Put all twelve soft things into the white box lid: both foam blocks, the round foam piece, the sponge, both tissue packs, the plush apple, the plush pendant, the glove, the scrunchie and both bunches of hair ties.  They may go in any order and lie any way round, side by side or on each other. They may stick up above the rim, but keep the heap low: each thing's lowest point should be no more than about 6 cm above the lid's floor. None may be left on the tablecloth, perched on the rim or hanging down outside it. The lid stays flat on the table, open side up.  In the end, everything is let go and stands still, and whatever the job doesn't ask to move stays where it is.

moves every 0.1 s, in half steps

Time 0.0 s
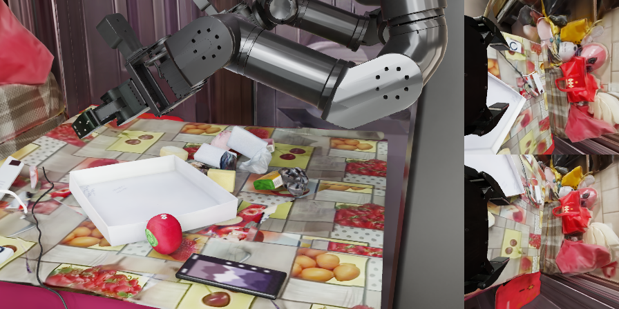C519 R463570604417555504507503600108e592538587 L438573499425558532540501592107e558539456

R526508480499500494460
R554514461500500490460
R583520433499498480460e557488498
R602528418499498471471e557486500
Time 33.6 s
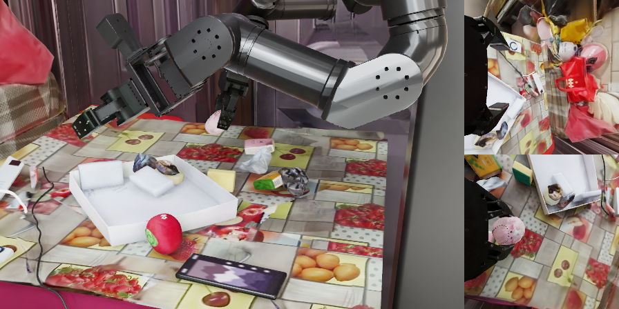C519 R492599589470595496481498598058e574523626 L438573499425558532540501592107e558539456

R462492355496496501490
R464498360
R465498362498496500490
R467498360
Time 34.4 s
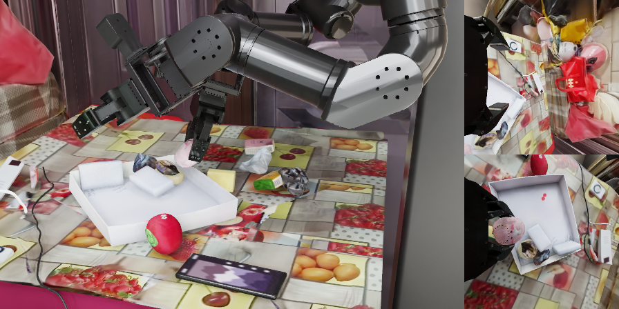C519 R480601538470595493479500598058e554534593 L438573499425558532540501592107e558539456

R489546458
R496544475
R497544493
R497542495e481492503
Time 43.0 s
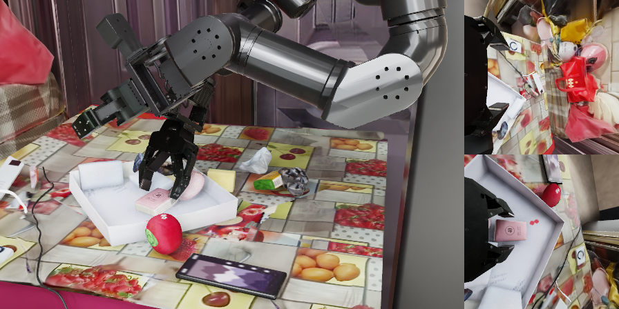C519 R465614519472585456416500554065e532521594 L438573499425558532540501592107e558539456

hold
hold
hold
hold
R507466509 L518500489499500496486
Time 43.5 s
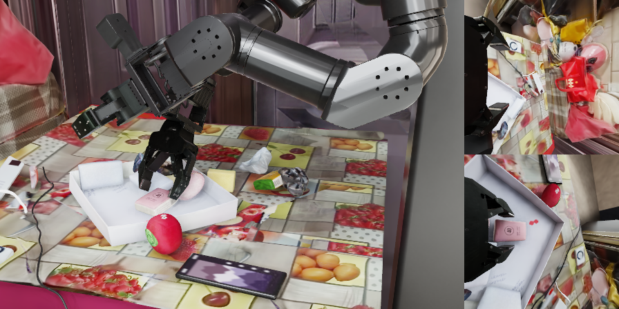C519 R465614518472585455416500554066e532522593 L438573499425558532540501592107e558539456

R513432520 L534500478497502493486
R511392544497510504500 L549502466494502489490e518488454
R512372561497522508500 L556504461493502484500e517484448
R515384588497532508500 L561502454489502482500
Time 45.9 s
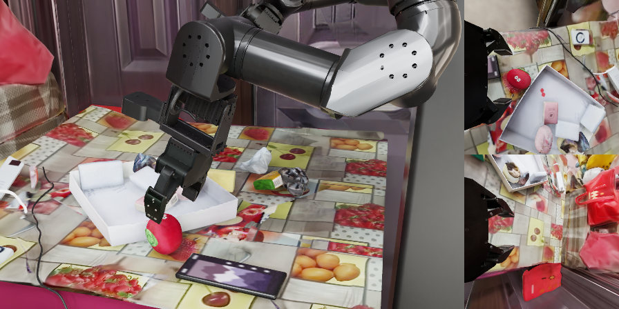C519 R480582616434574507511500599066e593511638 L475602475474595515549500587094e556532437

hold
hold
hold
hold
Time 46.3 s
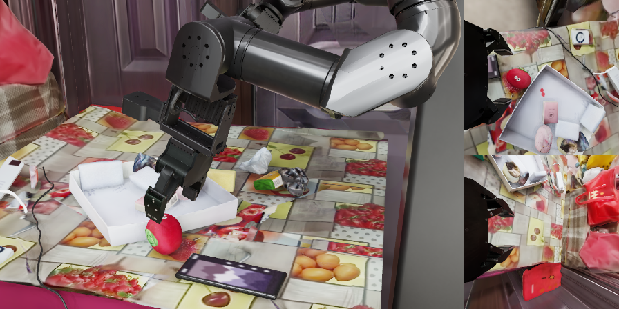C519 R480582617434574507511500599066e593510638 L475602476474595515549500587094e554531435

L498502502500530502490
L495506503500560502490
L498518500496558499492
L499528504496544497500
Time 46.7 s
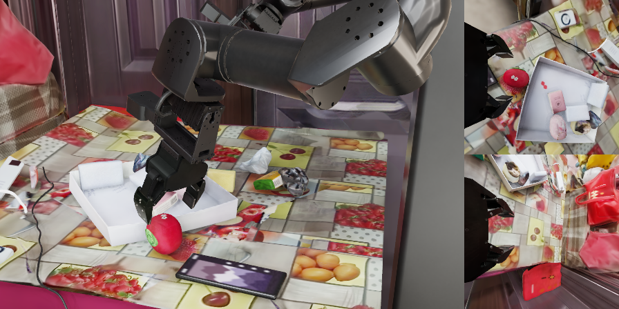C519 R480582617434574507511500599066e593510638 L474604477479595524575500567084e545523422

L496536510498524498500
L493540507498508500500
L496542511
L498540514
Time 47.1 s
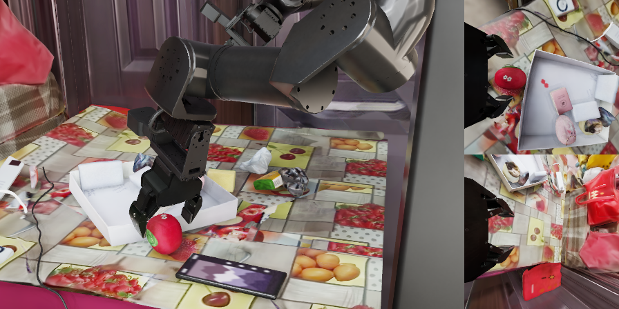C519 R480582617434574507511500599066e593510638 L472612478481595524579501561084e540522422

L498528510500500498460
L501516508500500498460
L499506504500500500460
L503502505500500500460
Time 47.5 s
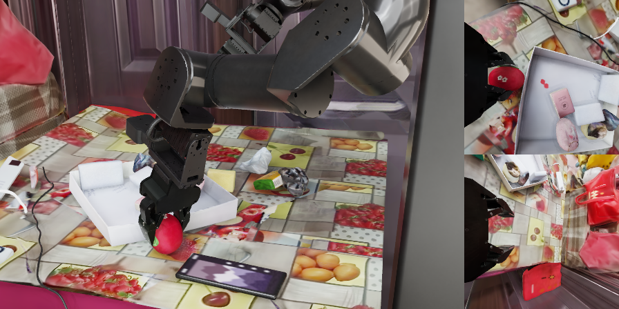C519 R480582617434574507511500599066e593510638 L471614479481595524579500561041e540524424

L503502505500500500460
L504502503500500500462
L504502503500500500462
L504502503500500500462
L504502503
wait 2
L502468502
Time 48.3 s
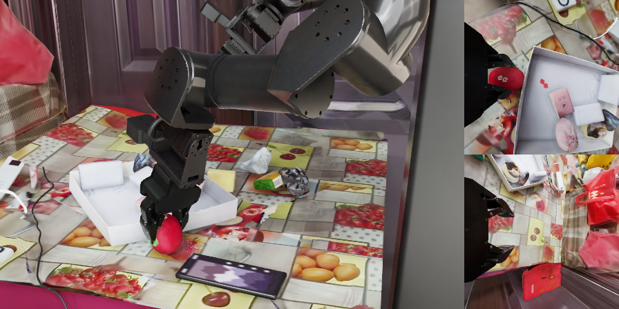C519 R480582617434574507511500599066e593510638 L472614479481595524579500562039e540524425

L499436504
L478402521502496502490
L465386537502492502490
L443422569501490504490
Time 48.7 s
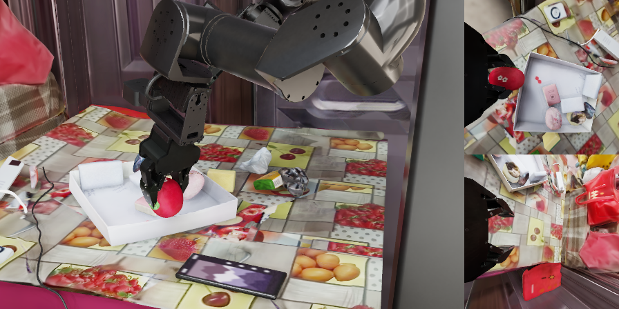C519 R480582617434574507511500599066e593510638 L470597484482596523576499564038e537524427

L428468589501488506490
L446520576502492502490
L463548548502494500490
L480556519
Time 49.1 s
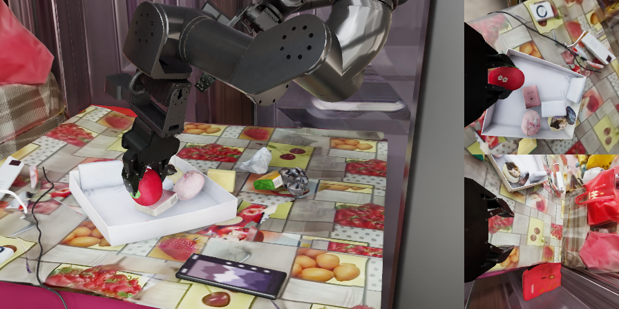C519 R480582617434574507511500599066e593510638 L461602497479595522573500569038e530530440

L490548512
L491542505
L495540503
L496532501500498502537e492496499
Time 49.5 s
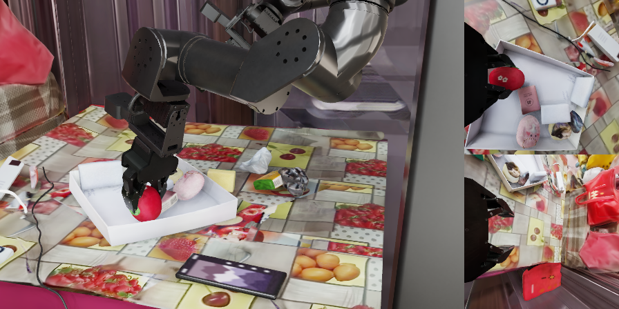C519 R480582617434574507511500599066e593510638 L460610498479595522573500569038e530531442

L496526499500498502537e490496496
L491514492498500502531
L493504495498500500513
L492498497
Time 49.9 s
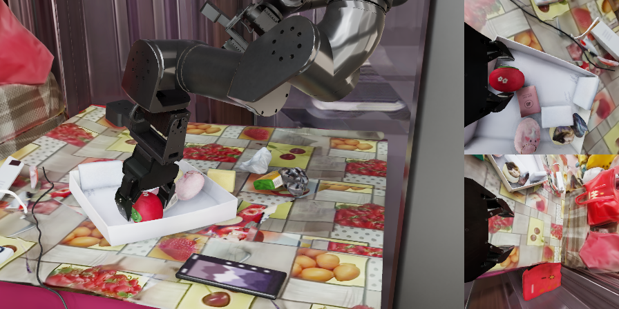C519 R480582617434574507511500599066e593510638 L460613499479595522572500569073e528531442

L494498497
L497498495
L497498495
L496498497
hold
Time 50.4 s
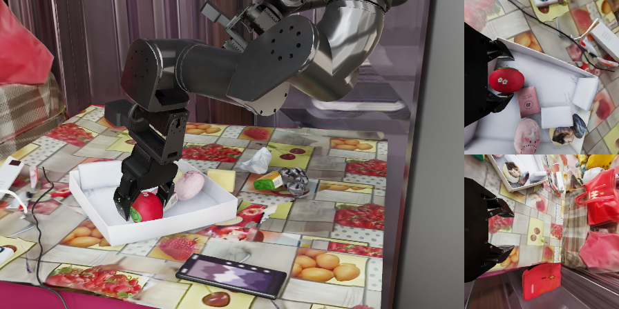C519 R480582617434574507511500599066e593510638 L460613499479595522572500569073e528531442

hold
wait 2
L506470499
L513438498
L530414526502492502500
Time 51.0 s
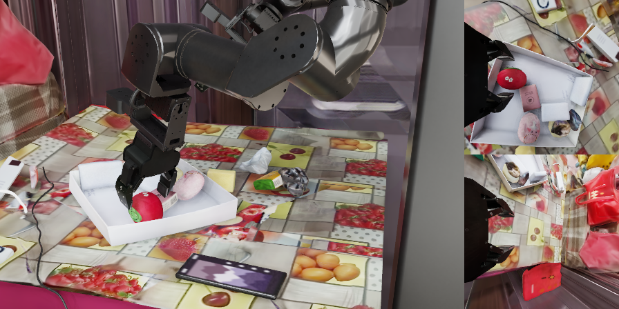C519 R480582617434574507511500599066e593510638 L462605498479596520571501570073e529531442

L554410550502484502500
L578442589506474501480
L578468589500464502480
L598484613502456498486e601546619
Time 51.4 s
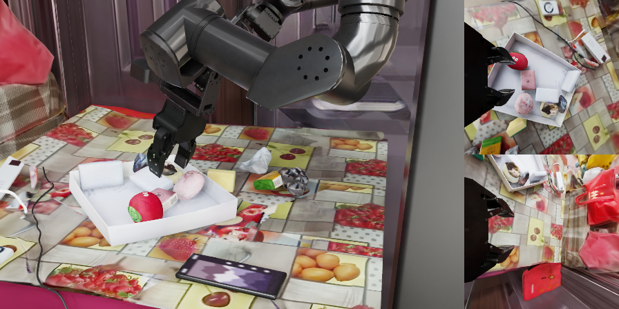C519 R480582617434574507511500599066e593510638 L473595512473595517559502580056e538536451

L611494623503450496500e625538635
L616500626503448496500e630522626
L613506619505456495500
L591520595503468496500
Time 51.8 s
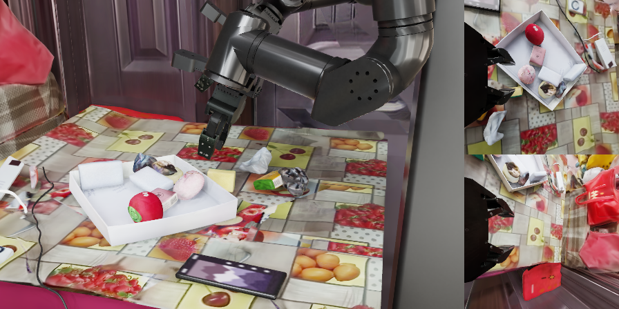C519 R480582617434574507511500599066e593510638 L489595532469595509532501595055e557540471

L579534583501478496500e525498510
L552546550498486498500e503500496
L530548528500492498500
L509528508
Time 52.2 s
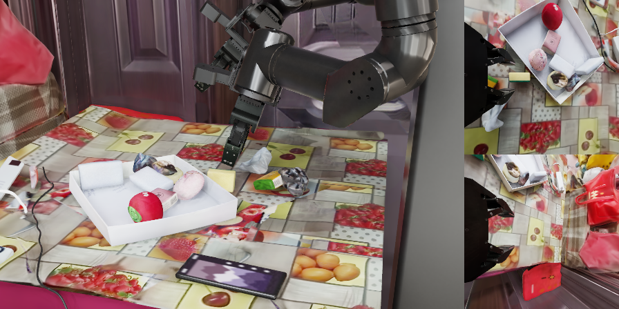C519 R480582617434574507511500599066e593510638 L500604543470595506519500598055e560540472

L506508503e495500495
Le493500495
hold
hold
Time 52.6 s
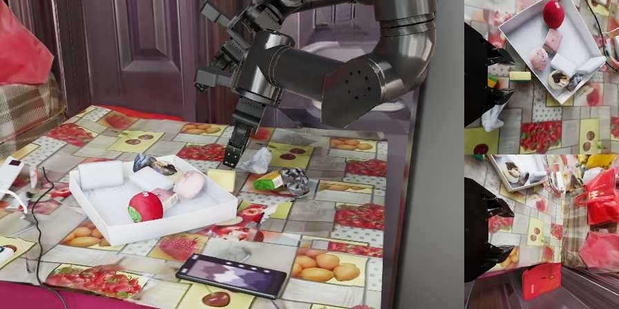C519 R480582617434574507511500599066e593510638 L501604543470595506519500598055e559540471

hold
L494514501
L487530502
L486534502
L488530500e458502483
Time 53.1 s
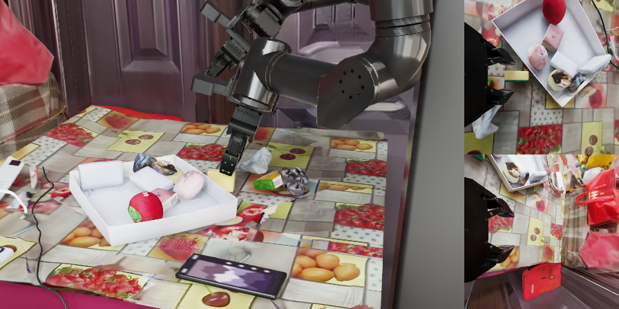C519 R480582617434574507511500599066e593510638 L499609544470595506519500598055e557540472

L490528500e455502478
L486530498
L493520503500500502460
L496512499498498502460
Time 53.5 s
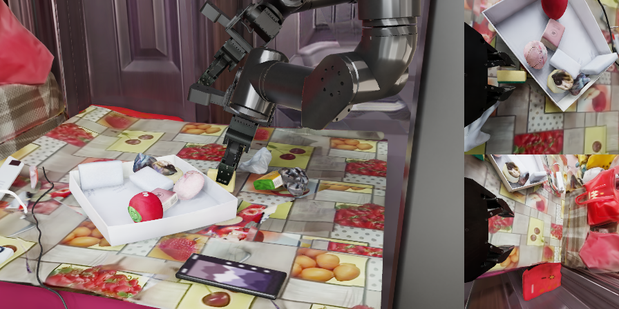C519 R480582617434574507511500599066e593510638 L497614544470595505518500598034e551540469

L500506502500500500460e475500490
L499502504500500500475e476500488
L496500497498502502481
L500500500500502500481
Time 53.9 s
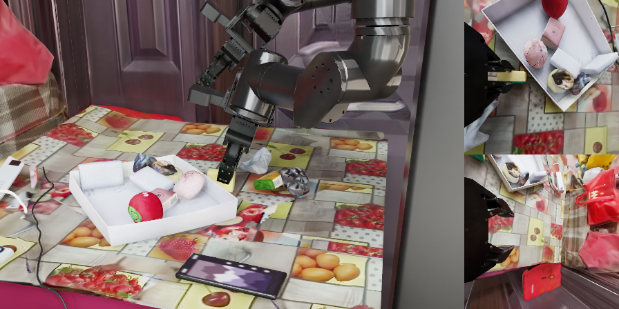C519 R480582617434574507511500599066e593510638 L497615544470595505518500598019e548540468

L500500500500500500481
hold
hold
L498464502
L496428499
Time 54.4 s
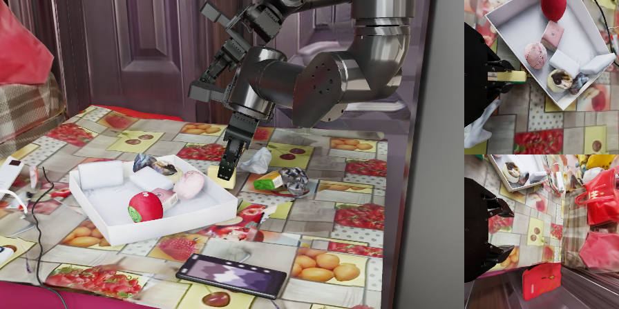C519 R480582617434574507511500599066e593510638 L497610544470595504518501598019e547540467

L468398496502516500490
L447388487502532500490e426490469
L389422475503544505490e373476462
L355468469501554506490
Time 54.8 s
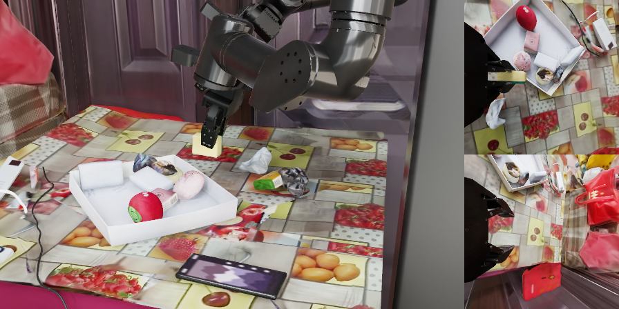C519 R480582617434574507511500599066e593510638 L486594542475596515544498590019e532536462

L341492456497556506490
L344492461497560506490
L349494459497558506490
L353492460497554504490e367384485
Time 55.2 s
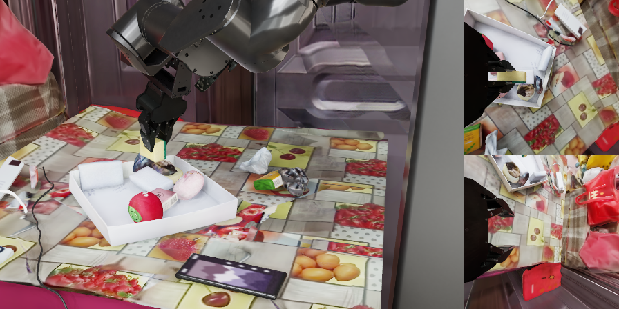C519 R480582617434574507511500599066e593510638 L461594537480595524573498568019e506524458

L381522463495546503490e403404497
L401548464495538505490e435432513
L444562472493522503490
L477560480494510501490
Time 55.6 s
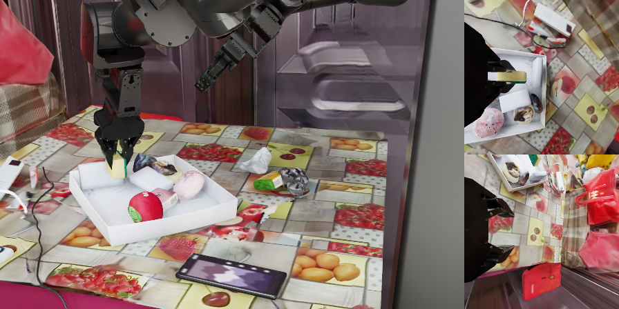C519 R480582617434574507511500599066e593510638 L443601531485595527588500548019e493511459

L496550499
L496546497
L500538500500500500526
L504536499500500498526
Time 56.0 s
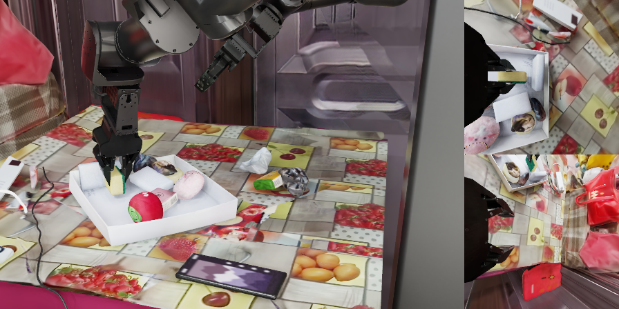C519 R480582617434574507511500599066e593510638 L441610531485595527589501546022e493512464

L504522499500500498521
L504510499500498500506
L504502503
L504500503
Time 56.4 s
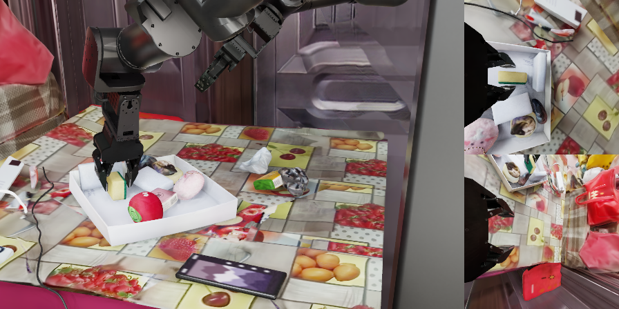C519 R480582617434574507511500599066e593510638 L442613531485595527588500547043e494513464

hold
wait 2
L510470500
L517440497
L547422512500508500500
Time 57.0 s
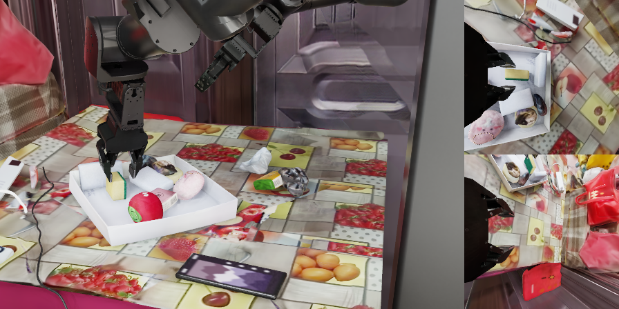C519 R480582617434574507511500599066e593510638 L444608530486595527588500547043e494512460

L578418528500514500500
L606440547502524500539
L615466551502528500539
L625488552502532500527
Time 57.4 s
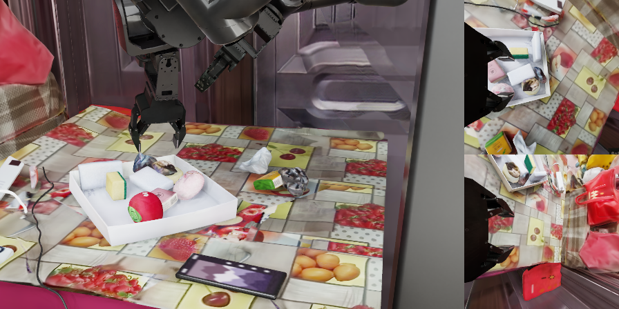C519 R480582617434574507511500599066e593510638 L465595539490595529595501532076e495513456

L627498555500534500509
L630502555500536498500
L626500557500536498500
L625506552500534500500
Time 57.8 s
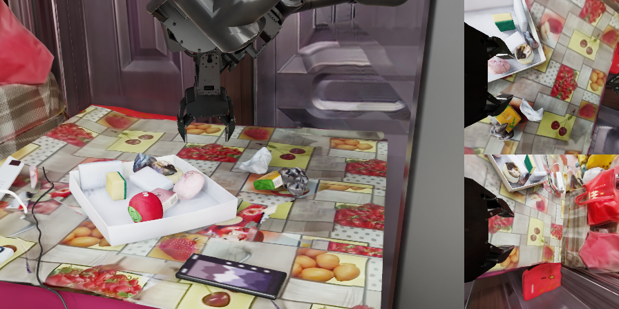C519 R480582617434574507511500599066e593510638 L490595550497595531600500509080e498517461

L627508555500532500500
L616518547498526500500
L602524544500522500500
L570534526500514500500
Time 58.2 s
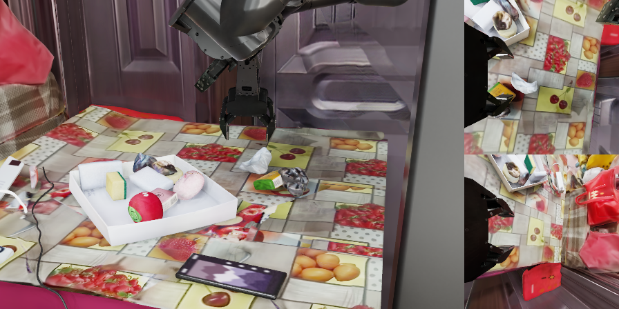C519 R480582617434574507511500599066e593510638 L509597558502595531600500493080e501521469

L544540514498510500500
L518528503e496496513
L508510501e491492507
L492500501
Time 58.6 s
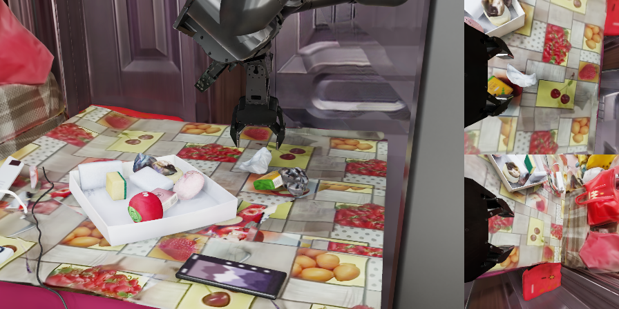C519 R480582617434574507511500599066e593510638 L515602560504595530599500489080e502521472

L496500501
hold
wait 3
L501518508
L503536517500504500500
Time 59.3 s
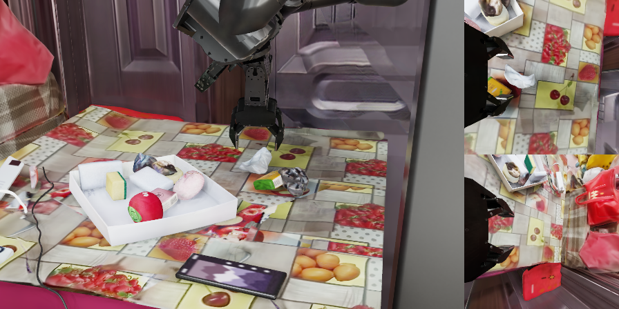C519 R480582617434574507511500599066e593510638 L515605562504595531599500488080e502521474

L504544513
L500542510
L501542508
L505540509
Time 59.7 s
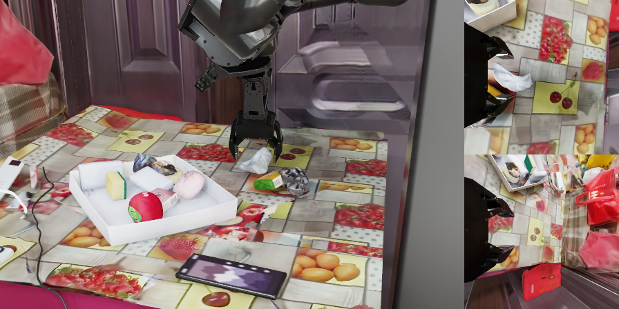C519 R480582617434574507511500599066e593510638 L515612565503595531599501487080e503522478

L506530503500500500460
L506518501500500500460
L504508501500500498460
L504504501500500498460
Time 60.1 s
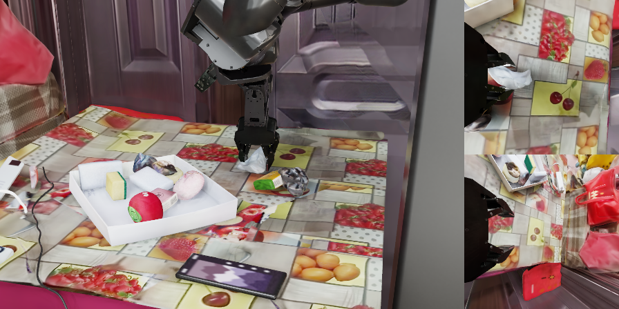C519 R480582617434574507511500599066e593510638 L515615565504595531599500487041e504523479

L501504496498500500460
L501502496498500500460
L501502496498500500460
L501504496498500500460
L501502496
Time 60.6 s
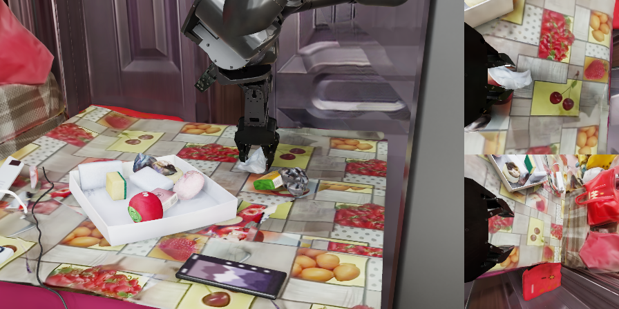C519 R480582617434574507511500599066e593510638 L515615566504595531599500487041e504523479

L501502496
L501502496
L499468496
L495434493
L465398490504486501490
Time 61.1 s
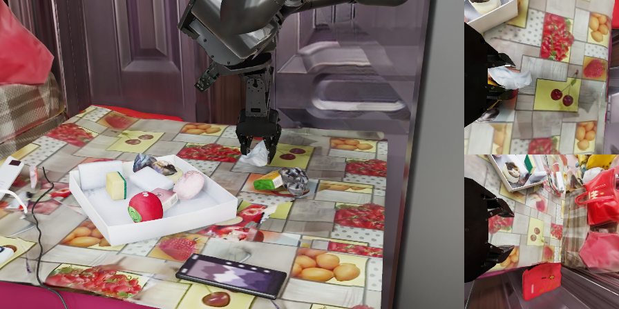C519 R480582617434574507511500599066e593510638 L515608563504596529599499488041e503522476

L443382478506472503490
L413416454504460503490
L399454440504456499490
L385484423502448500490
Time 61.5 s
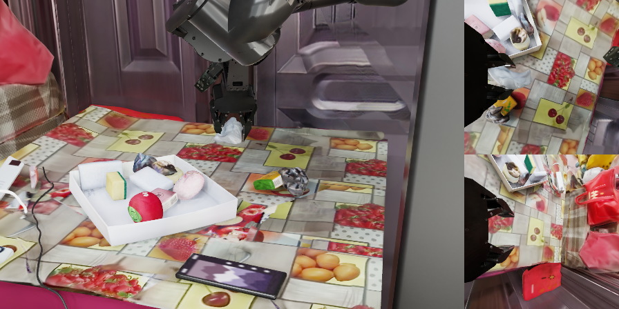C519 R480582617434574507511500599066e593510638 L501594554497595530599500511041e503522465

L383492425502444500490
L387498424502442498490e505492436
L382498421502440500490e500486443
L377498416500442502490
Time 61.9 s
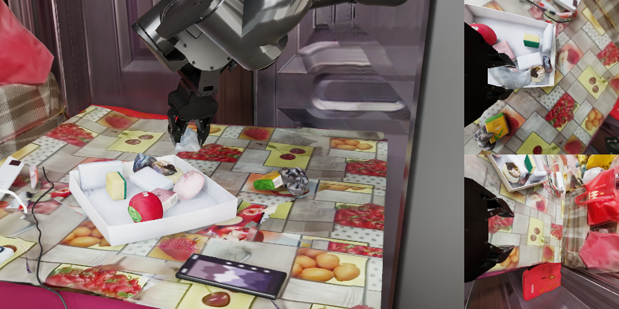C519 R480582617434574507511500599066e593510638 L478594538485595526587500549041e505521453

L380498420502442500490
L386506421500448500490
L390512422500454502490
L413532438500464502490
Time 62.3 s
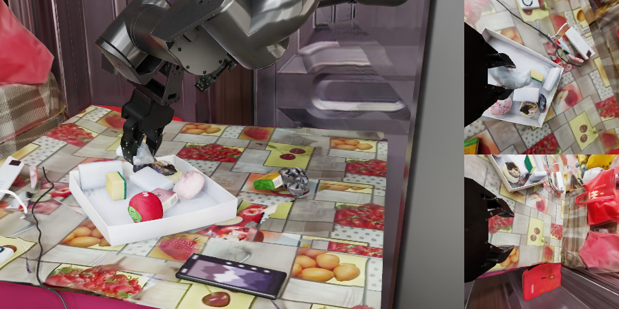C519 R480582617434574507511500599066e593510638 L453596521476595519562500579040e505520448

L433548452500474500490
L462552473500486500490
L476546488500492502490
L490542498
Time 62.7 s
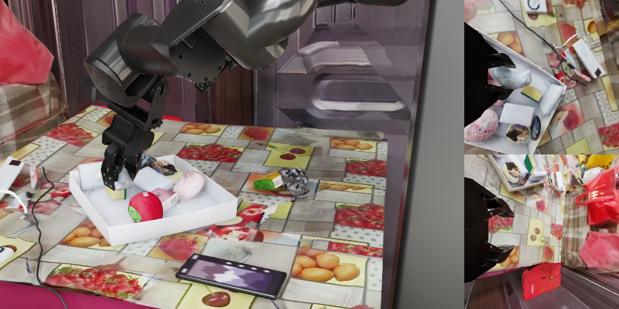C519 R480582617434574507511500599066e593510638 L446606515474595516554501584040e505520449

L492540499
L494532501502500500532
L496526501502500500532
L493512503500500502528
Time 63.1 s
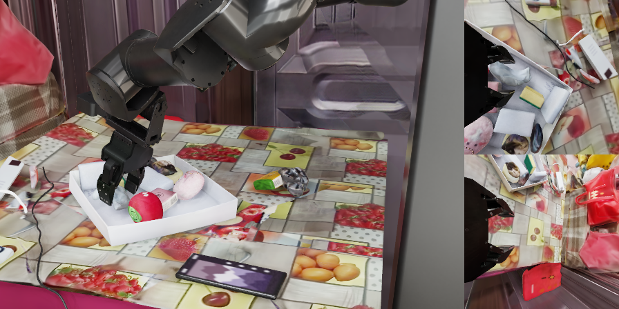C519 R480582617434574507511500599066e593510638 L446613515474595516554500584065e505521451

L495502503500500502510
L495496505
L495496503
L495496503
L495496503
L495498503
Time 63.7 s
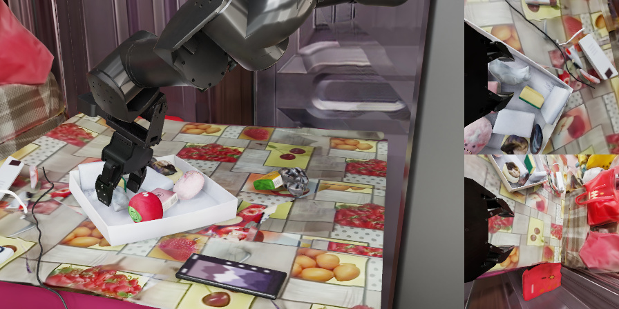C519 R480582617434574507511500599066e593510638 L445613515474595516554500584070e505521451

L498498502
hold
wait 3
L510470500
L522438500
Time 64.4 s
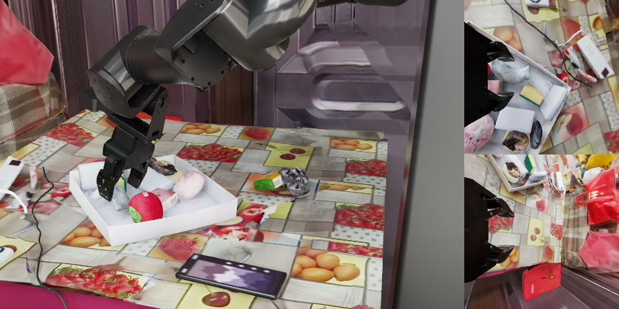C519 R480582617434574507511500599066e593510638 L447609515474595516553501585070e506521450

L559424508
L593428516500502500500
L623454528502506498520
L628474533502506498520
